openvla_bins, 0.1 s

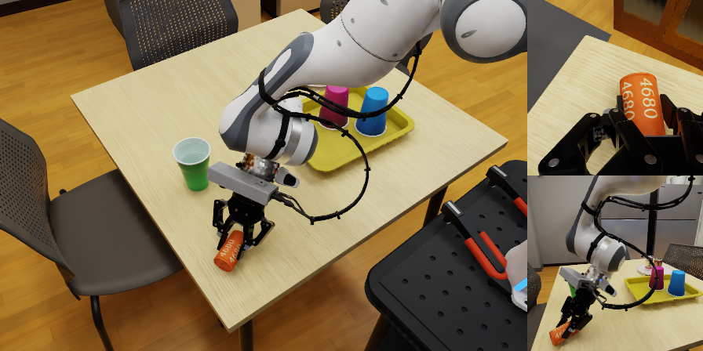R -70 160 929, -34 93 13, -87 -36 33, 46. Camera 836, -1 -66 -75

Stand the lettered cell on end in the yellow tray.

131 113 119 136 133 128 16
